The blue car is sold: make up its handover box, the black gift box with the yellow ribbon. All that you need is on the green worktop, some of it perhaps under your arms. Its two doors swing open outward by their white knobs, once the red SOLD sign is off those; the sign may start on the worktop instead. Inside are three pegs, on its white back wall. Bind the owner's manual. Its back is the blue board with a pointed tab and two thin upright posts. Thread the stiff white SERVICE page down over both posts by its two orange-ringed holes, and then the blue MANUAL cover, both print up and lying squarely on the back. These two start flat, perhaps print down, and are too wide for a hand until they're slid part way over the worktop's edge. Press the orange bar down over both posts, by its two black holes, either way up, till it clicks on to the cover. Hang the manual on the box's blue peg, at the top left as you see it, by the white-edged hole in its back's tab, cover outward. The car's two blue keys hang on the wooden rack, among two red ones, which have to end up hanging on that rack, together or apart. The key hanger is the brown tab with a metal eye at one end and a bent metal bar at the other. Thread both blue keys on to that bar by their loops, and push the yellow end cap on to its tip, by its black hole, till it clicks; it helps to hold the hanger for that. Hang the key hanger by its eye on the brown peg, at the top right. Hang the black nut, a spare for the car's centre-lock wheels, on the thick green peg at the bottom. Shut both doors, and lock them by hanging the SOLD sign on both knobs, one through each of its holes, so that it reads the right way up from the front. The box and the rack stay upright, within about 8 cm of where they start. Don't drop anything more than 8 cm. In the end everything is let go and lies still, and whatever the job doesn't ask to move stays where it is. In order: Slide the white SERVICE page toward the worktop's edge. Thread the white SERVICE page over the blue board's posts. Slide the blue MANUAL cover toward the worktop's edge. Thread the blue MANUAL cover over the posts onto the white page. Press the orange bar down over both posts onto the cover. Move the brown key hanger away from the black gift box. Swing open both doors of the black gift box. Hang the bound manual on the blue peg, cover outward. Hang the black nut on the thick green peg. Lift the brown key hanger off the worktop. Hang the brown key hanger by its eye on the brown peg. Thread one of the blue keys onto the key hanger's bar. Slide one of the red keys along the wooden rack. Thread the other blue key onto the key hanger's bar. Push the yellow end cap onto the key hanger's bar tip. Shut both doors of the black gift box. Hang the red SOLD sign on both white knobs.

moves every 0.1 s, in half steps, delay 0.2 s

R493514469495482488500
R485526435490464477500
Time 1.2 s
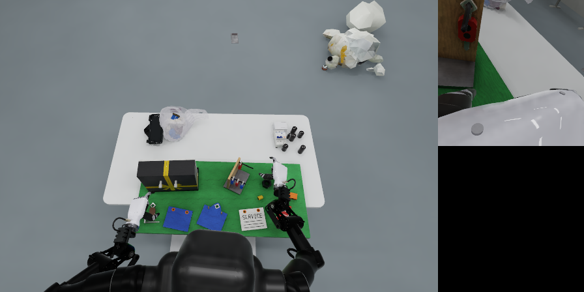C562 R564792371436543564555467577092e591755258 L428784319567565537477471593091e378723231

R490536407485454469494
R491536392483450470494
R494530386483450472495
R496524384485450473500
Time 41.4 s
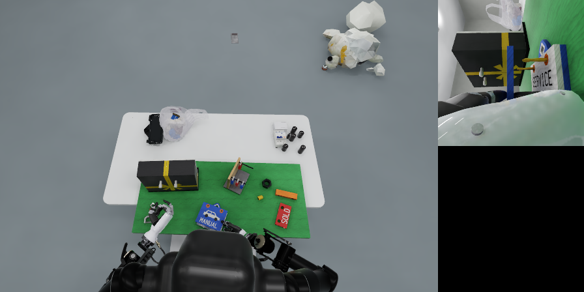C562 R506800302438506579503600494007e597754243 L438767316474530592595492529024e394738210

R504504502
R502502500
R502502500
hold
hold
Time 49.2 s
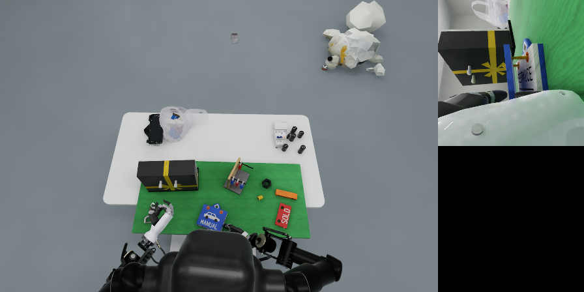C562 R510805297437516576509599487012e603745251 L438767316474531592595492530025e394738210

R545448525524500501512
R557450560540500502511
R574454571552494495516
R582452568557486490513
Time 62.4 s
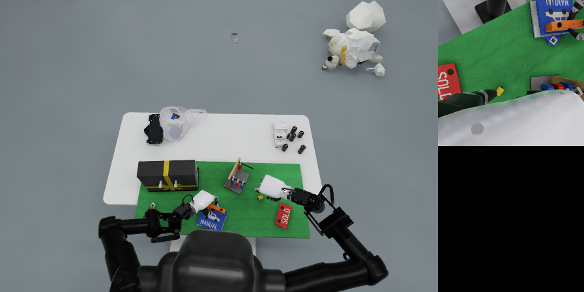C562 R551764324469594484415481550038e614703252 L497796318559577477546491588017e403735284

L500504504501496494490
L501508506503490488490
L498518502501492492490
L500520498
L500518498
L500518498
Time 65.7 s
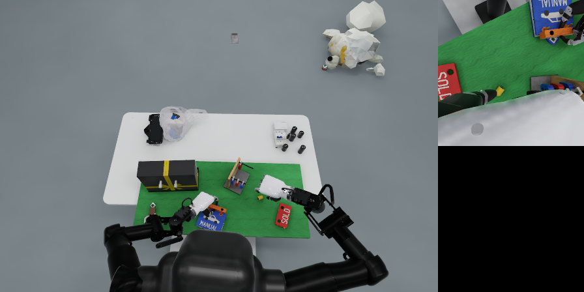C562 R551764324469594484415481550038e614703252 L498805320566573482542485590017e405743278

L491520491
L491520491
L491520489
L491520489
L491520489
L491520491496500504490
L491520491496500504490
L491520489496500504490
L491520489496500504490
L491520491494498505490
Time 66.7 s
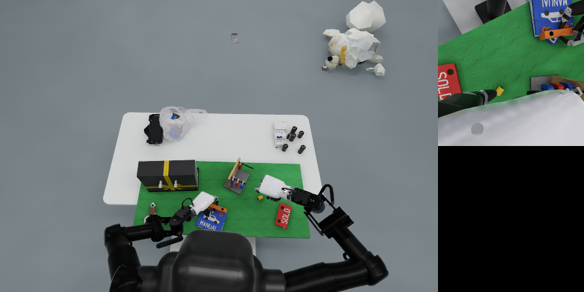C562 R551764324469594484415481550038e614703252 L498805320566573482542484589017e406743278

L491520491494498505490
L491520489494500505490
L491520489494500505490
L491520489494500505490
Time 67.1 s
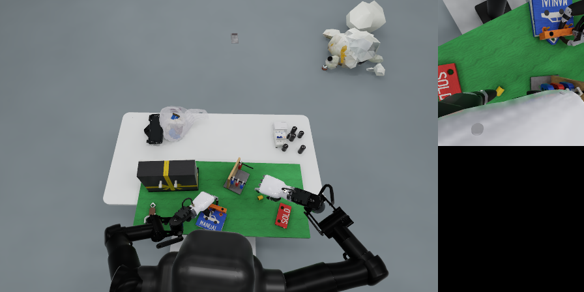C562 R551764324469594484415481550038e614703252 L498805320566573483541484590017e406744278

L499510488498500502490
L509500489500502500490
L513500487
L512502485
L509502489
L509500489
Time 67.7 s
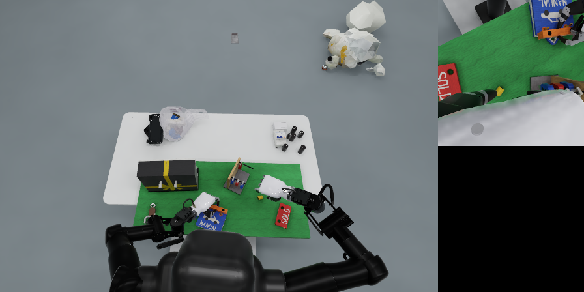C562 R551764324469594484415481550038e614703252 L500805319565574482542484589017e407744278

L507500491e503512488
L503500494500500500521e501512486
L501504492500500500521
L500502496500500500516
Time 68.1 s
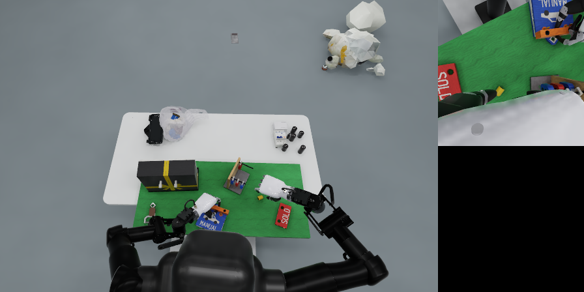C562 R551764324469594484415481550038e614703252 L501805318565574482542484589017e407745277

hold
hold
hold
hold
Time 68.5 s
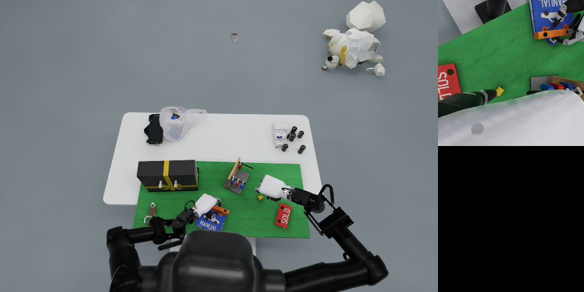C562 R551764324469594484415481550038e614703252 L501805317565574482542484589027e407746277

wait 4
L500502502
L500504502
L500506504500500500496
L504506504
L504506502
L502508502
L502506500498500500474e503510490
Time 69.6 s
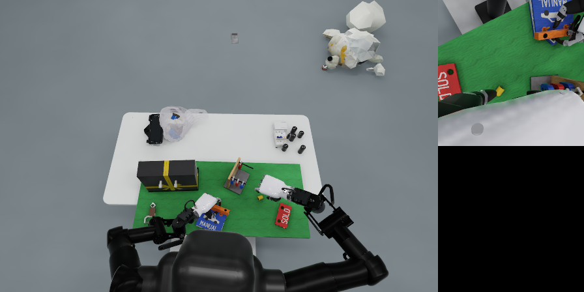C562 R551764324469594484415481550038e614703252 L501806318566573483542483589027e407746276

L500506498498500500474e501508490
L501506494498500500486
L502504496498500500486
L502504496498500502486
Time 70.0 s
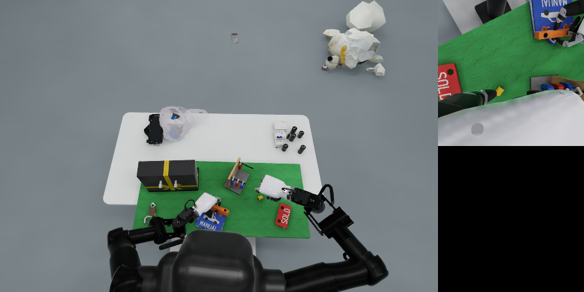C562 R551764324469594484415481550038e614703252 L501806319566573483542483589019e408747276

L502504496
L502504496
L500504496
L500504496
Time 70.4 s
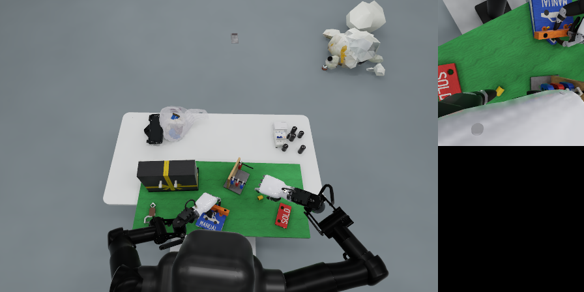C562 R551764324469594484415481550038e614703252 L502806319566574483541484590019e408747276

L500504496
L500504496
L500504496
L500504496
L500504496
L500504496
L500504496
L500504496
L500504496
L500496498
L502488498
L500472502
L499458508
L499450510
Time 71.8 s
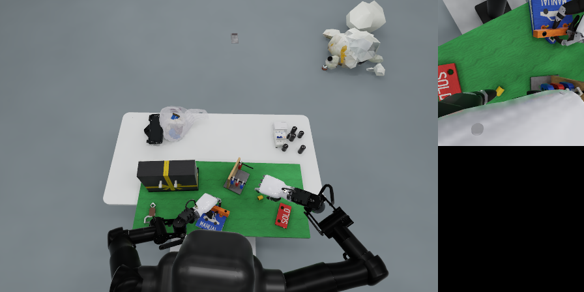C562 R551764324469594484415481550038e614703252 L502805317565574481542486590019e407746276

L499448508e485494496
L499466508e491500493
L496490502
L496498504
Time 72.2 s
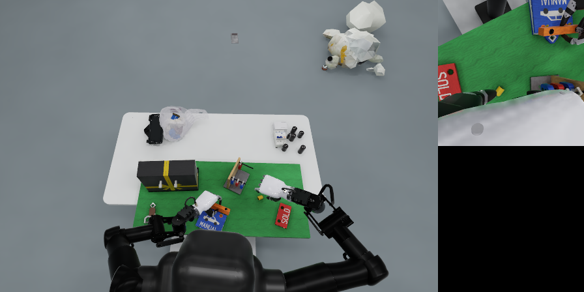C562 R551764324469594484415481550038e614703252 L502796318565574482542485589019e406745276

L499496506
L499494506
L499494506
L498496504
L500498504
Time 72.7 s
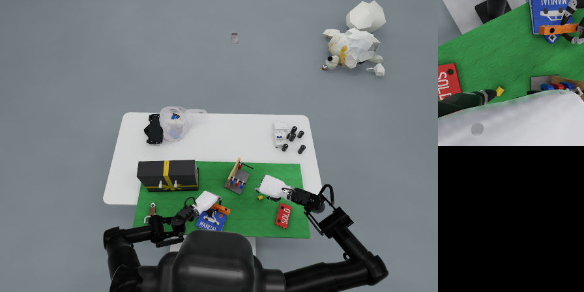C562 R551764324469594484415481550038e614703252 L502796318565574482542485590019e405745276

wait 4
L493500495511502493490
L487500487521504488490
L478512480517502488490
L478512484515500490490
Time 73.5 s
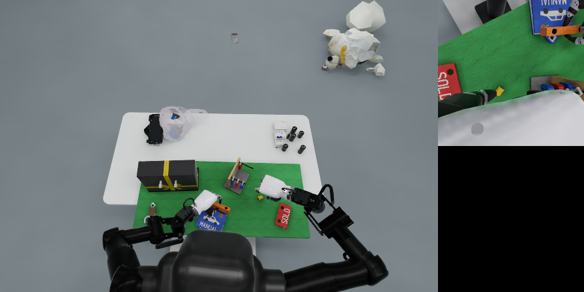C562 R551764324469594484415481550038e614703252 L501795318569572488542474587019e404746274

L482510486511502493490e486514463
L489508491506502495490e493512473
L491510489504500498490
L491506489508500495490
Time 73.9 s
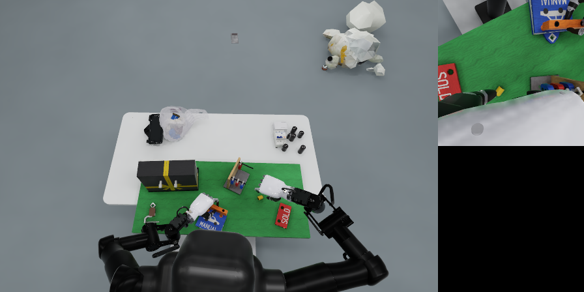C562 R551764324469594484415481550039e614703252 L499796316573568493541464584019e401747268

L491506489509502493490
L489508489510502495490
L491506491508502497490
L495506494e498508480
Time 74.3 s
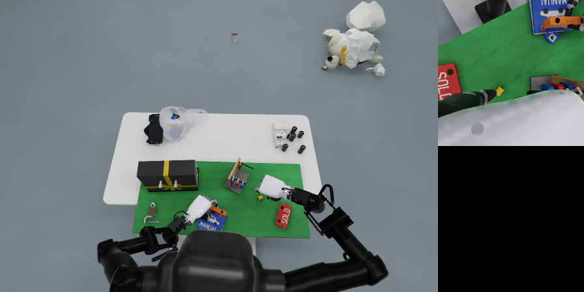C562 R551764324469594484415481550039e614703252 L497796315576565498540456580019e400748265

L498504496e500508484
L499506492
L501504494
L502502496
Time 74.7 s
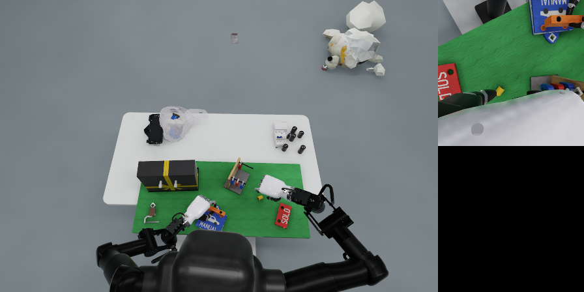C562 R551764324469594484415481550039e614703252 L496796315576565499540455580019e400749262

hold
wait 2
L502504500500496500490
L502506500500492500490
L502510498
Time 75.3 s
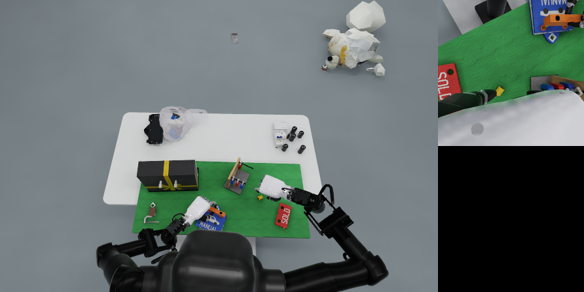C562 R551764324469594484415481550039e614703252 L496797314576565499540455580019e400750262

L502514498
L500516500
L502514498
L502518498e508512485
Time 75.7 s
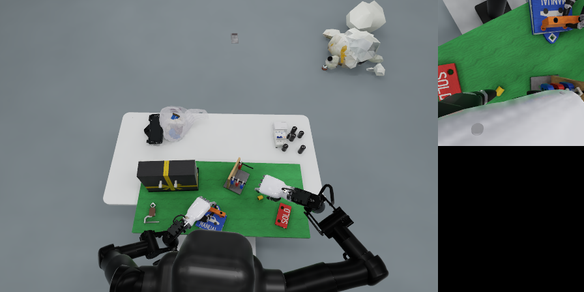C562 R551764324469594484415481550039e614703252 L497799314576565501537455581019e401752260

L502522498e510514483
L500524496
L500518498
L500514498
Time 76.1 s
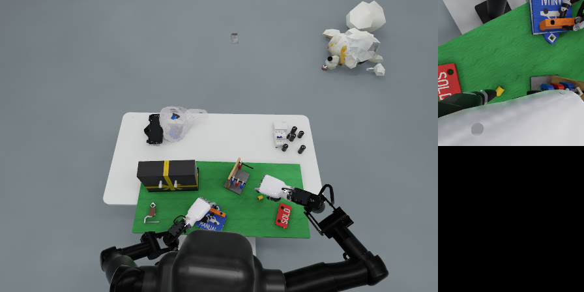C562 R551764324469594484415481550039e614703252 L497803314576565501538455581019e403753259

L500514498
L500510498
L500512498
L500512498
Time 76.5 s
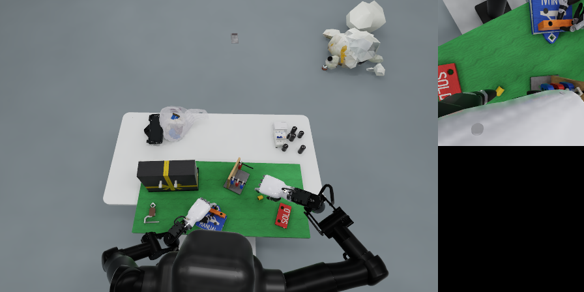C562 R551764324469594484415481550039e614703252 L497805314576565501537455581019e404754258

L500510498e506508485
L500510498e504508485
L499510494
L497510494
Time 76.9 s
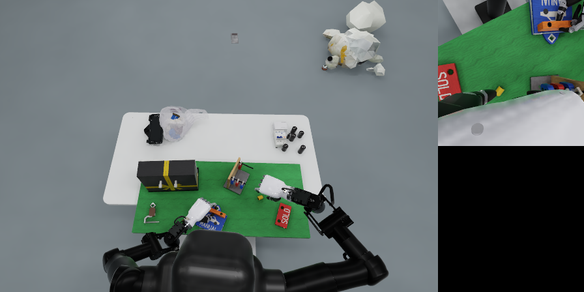C562 R551764324469594484415481550039e614703252 L497805315577564502537454580019e405755257

L497510494
L497510494
L497510494
L497510494
L497510494
L497510494
L497510494
L497510494
L497510494
L497510494
L497514494
L497518494
L497518494
L495518494
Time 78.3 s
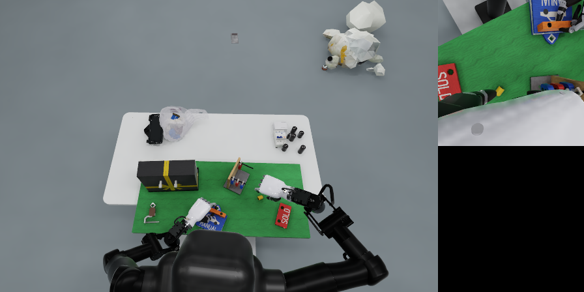C562 R551764324469594484415481550039e614703252 L497805315577564502537453580019e405755257

L495518492
L495518492
L495518492
L495518492
L495518492
L495516492
L495516492
L495518492
L495518492
L495518492
L495518492
L495512494
L497506494
L498500496
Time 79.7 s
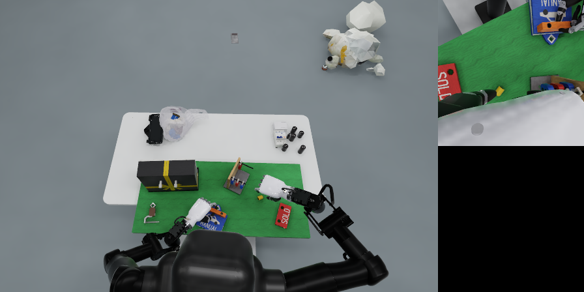C562 R551764324469594484415481550039e614703252 L497805315577563502537453580019e405755257

L498494498
L498490500
L500484504
L500488504
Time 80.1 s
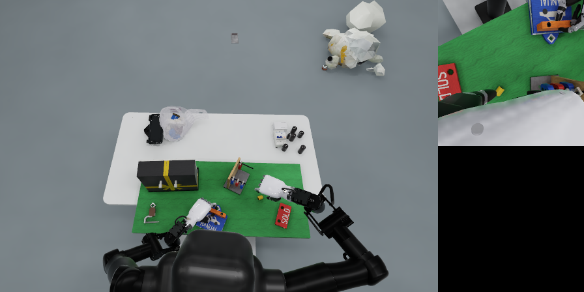C562 R551764324469594484415481550039e614703252 L497804314576565501538455581019e405755257

L498494504
hold
hold
hold
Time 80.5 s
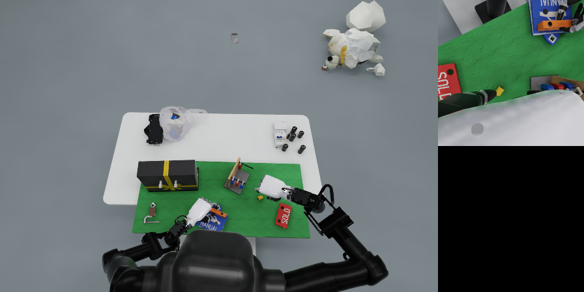C562 R551764324469594484415481550039e614703252 L497803315576565501538455581019e405755257

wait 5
L504500518500490500490
L506500538500480500490
L510500539500478498490
L511502531498482498490
L510502523498486500490
L508502519500490500490
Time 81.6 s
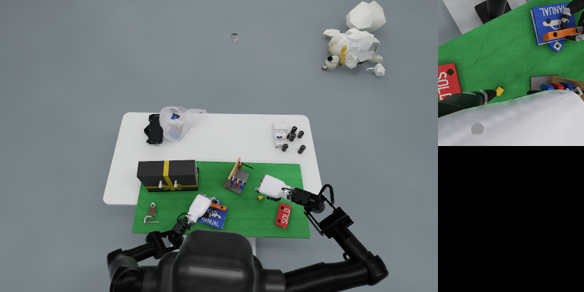C562 R551764324469594484415481550039e614703252 L498803323575565512525455586019e409757258

L508502517500492500490
L505504514500492500490
L505504510498492500490
L503504510498494500490
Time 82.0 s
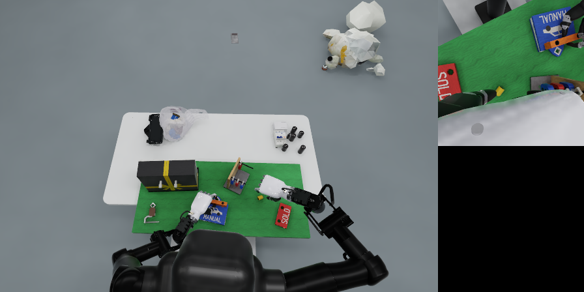C562 R551764324469594484415481550039e614703252 L499803326574565517520454587019e412759258

L503506506
L500510502
L500514500
L500514500498498500490
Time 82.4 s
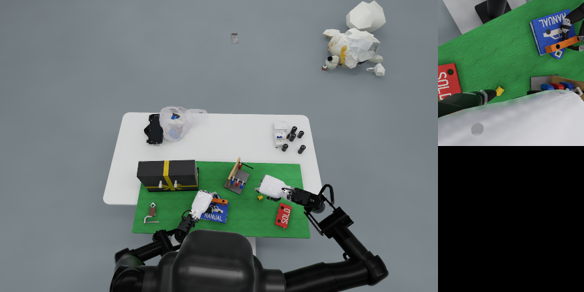C562 R551764324469594484415481550039e614703252 L499803328574565519517455587019e414759258

L502510498498498500520
L502506498498498500520
L500506498500500502515
L500506498
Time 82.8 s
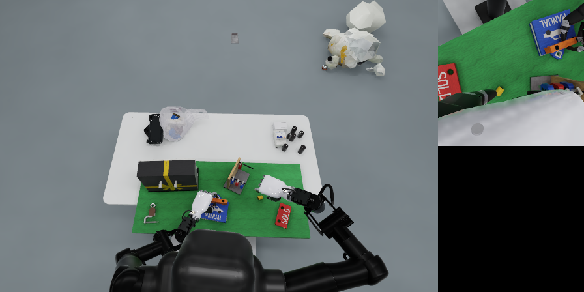C562 R551764324469594484415481550039e614703252 L499804328574564520516455588027e415760258

L500506496
L502502496
L502502496
hold
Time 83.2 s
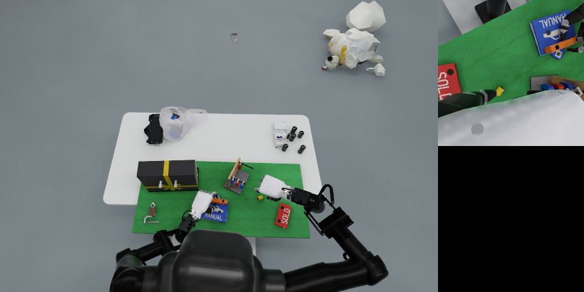C562 R551764324469594484415481550039e614703252 L499805328574565520517455588028e415760258

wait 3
R478504500492516515496 L502484500
R456508503485534530500 L500466500
R429522497473538533500 L496454502
R413528493465538534500 L493454507
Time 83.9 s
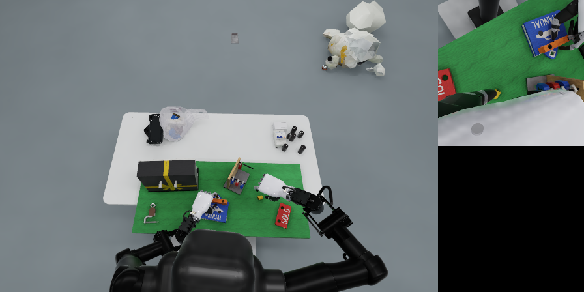C562 R547764326457589484425475561039e614705253 L500802327574565519517455588028e414759258

R395536481461530528500 L484470502487494487500
R389540474460524520500 L474486497471490475500
R386544468459518512500 L463494490460486466507
R388546466461514508500 L455492489454482461507e471498453
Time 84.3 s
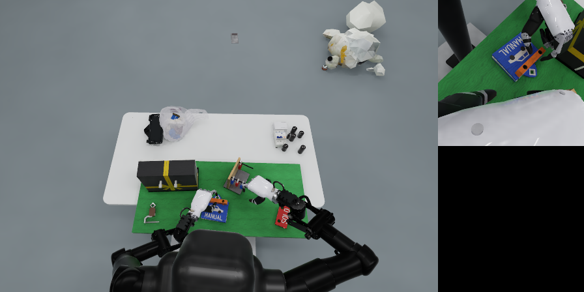C562 R528771324435573476449482584039e610712262 L498796327579559515510464593028e410758256

R391556473464520504500 L450492487452480461506e474498446
R396564483466526502500 L452496481449478459500
R420576508472540501500 L450496485450476461505
R443580532480552498500 L449496489450476463505
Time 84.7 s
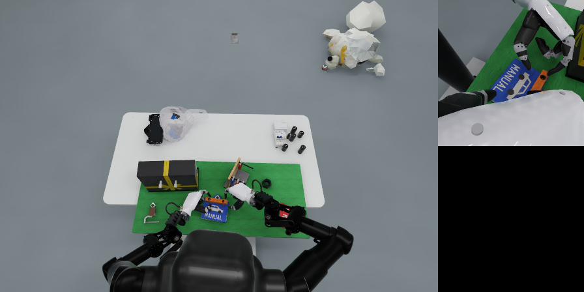C562 R508783320428563470464504593039e600723276 L489794325592537510489500599033e405757249

R474570541488552497500 L449498489450474465506
R493554545496546498500 L449500491448472465505
R508524537502524496500 L451500491448472465505
R501506512 L451498491450472467500
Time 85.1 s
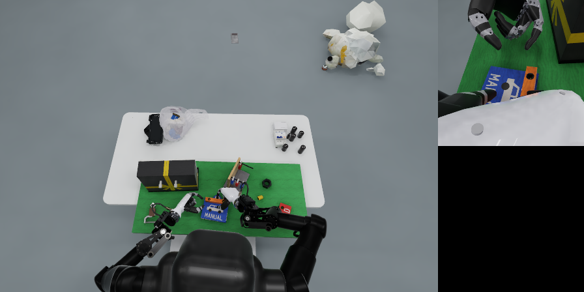C562 R501797328421560492501515599039e587728286 L480793323597514518477542588037e401755242

Re486470516 L455498491450472465500e471478495
Re484466518 L457498492450470465500e466474502
R501496506 L448498503452470469500
L452494503452468467500
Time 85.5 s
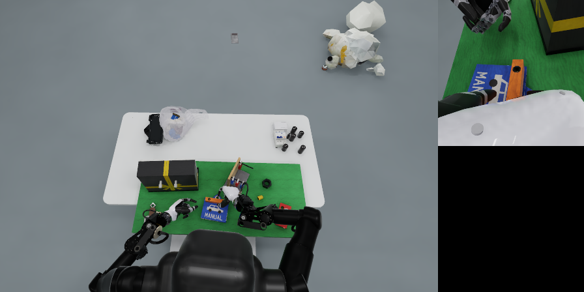C562 R502798329421561494503515599039e582723291 L472792320593498536478577560038e398753239

L456498501452466465500
Re485470514 L456496503454466465500
Re481466514 L450496507456464464500e470472501
R500496502 L449496511456464464500
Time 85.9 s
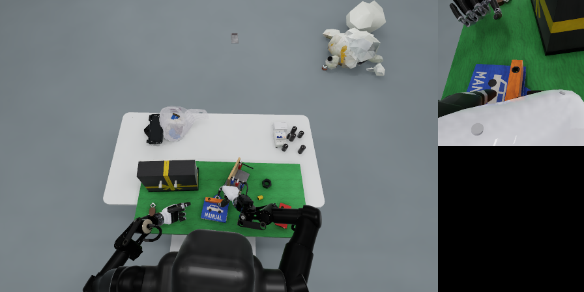C562 R502798329421561494504515599039e581721292 L464790321580490559494597525038e395750238

L445500514458462464500
L451500511458462462500
L450504507458460462500
Re485476510 L447504510460460464500
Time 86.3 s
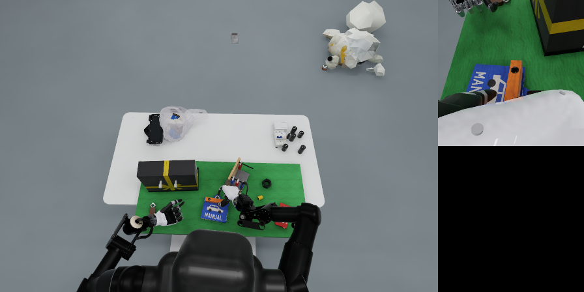C562 R502798329421561494503514599039e579718293 L456788323558491581521598495038e392747236

Re483476510 L446512506458458462500
L444516504458456462500
L447522497460456462500e503498476
L447524494460456462500e499494476
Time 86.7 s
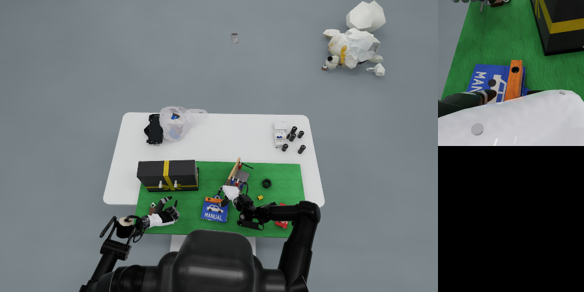C562 R501797329421561494503514599039e578715294 L445788325530505595551584479038e393747232

L437532491458458466500
Re487484507 L440534488460458464500
Re487484507 L439540478458456466500
L437544470458458468500e476466482
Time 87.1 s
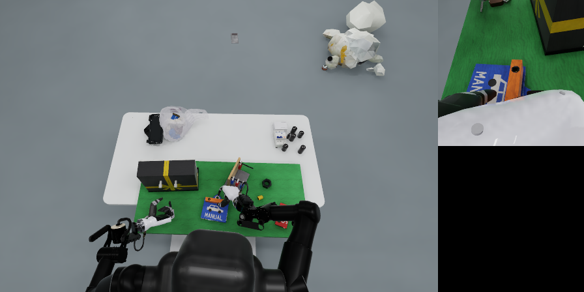C562 R502798329421561494504515599039e578715294 L435793324504528596580557480038e392746227

L444544464461462470500e480470482
L446540465463462474500
L456538462465466474500
L464538460469468473500e490480485
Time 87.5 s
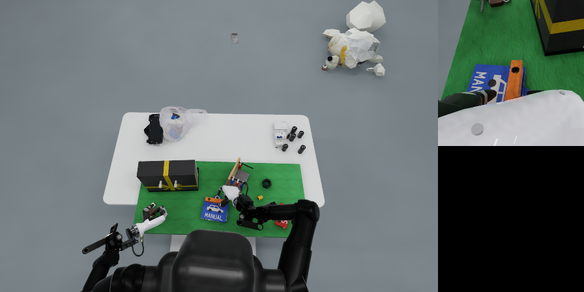C562 R502798329421561494503514599039e577713295 L424800318487555582595531494038e390741223

Re488488505 L465536457471470477500
Re488488505 L464532460472472479500
L479520474483484488500
L491508491496496498500e488488505
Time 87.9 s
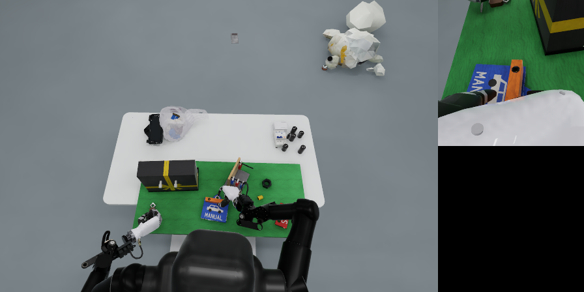C562 R502798329421561494503514599039e576712295 L418807310483574565599512512038e389739220

Le489488509
L492496505
L494496505
L496498502
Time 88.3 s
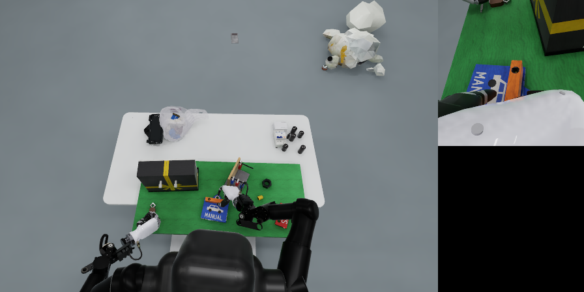C562 R502798329421561494503514599039e575712295 L417808309483576563598511514038e388737220

hold
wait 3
R512508499
R522514498502502500500
R522514498
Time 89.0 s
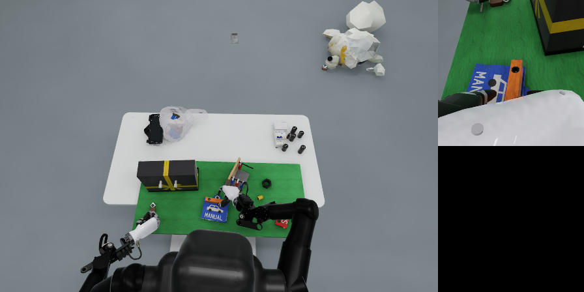C562 R502798329421561493502514599039e576712295 L417808309483575563598511514038e388737220

R508516497
R500518500
R498520500
R498518500
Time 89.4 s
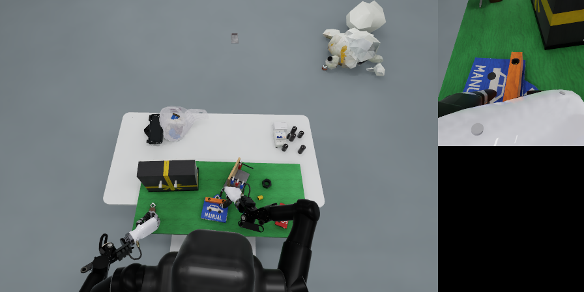C562 R504801329421561495504513599039e576713295 L417808309483575563598511514038e388737220

R498516500
R500510500
R500510500
R500514502
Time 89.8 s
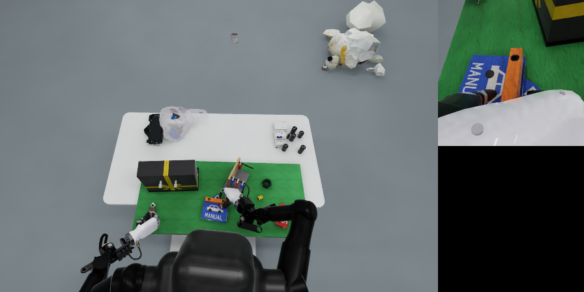C562 R503803328421561495504513599039e575716295 L417808309483575563598511514038e388737220

R500510502500500500462
R500504502500502500462
R500502500500502500487
R502502500500500500487
